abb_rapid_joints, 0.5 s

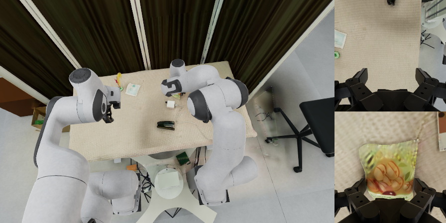R joints 9 35 4 -114 -4 149 -4, 587 -108 10, -1 1 -100, -42 -91 0, 85. L joints 1 -42 -1 -153 0 113 44, 338 248 320, 4 0 -100, -100 -1 -4, 85. Camera -22 -8 1104, 39 -2 -92, -9 -100 -1
T_ROB_R: MoveAbsJ [8.6,35.2,4.3,-113.9,-4.2,148.5,-4.2], vmax, fine, tool0;
T_ROB_R: g_MoveTo 85.0;
T_ROB_L: MoveAbsJ [0.6,-41.7,-0.9,-152.5,-0.5,113.1,44.4], vmax, fine, tool0;
T_ROB_L: g_MoveTo 85.0;

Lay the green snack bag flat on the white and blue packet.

T_ROB_R: MoveAbsJ [9.0,35.1,4.0,-114.1,-4.7,149.0,-3.7], vmax, fine, tool0;
T_ROB_R: g_MoveTo 79.0;
